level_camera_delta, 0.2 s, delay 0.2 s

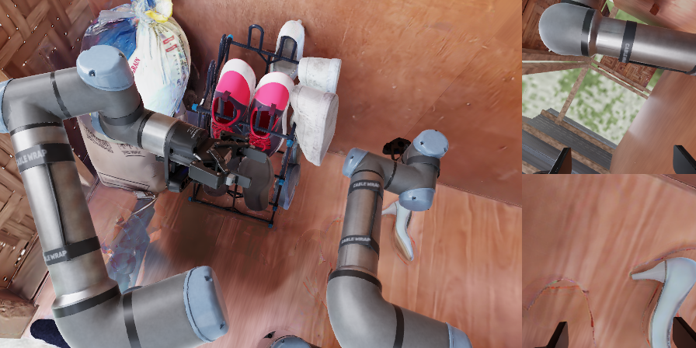R 514 1020 422, 7 100 -1, 99 -7 10, 88. L 59 580 271, 93 -9 -36, 36 48 80, 87. Camera 1227, 10 91 41, 99 -11 0

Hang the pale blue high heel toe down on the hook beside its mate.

R575575443499542461500 L500500500500500500501
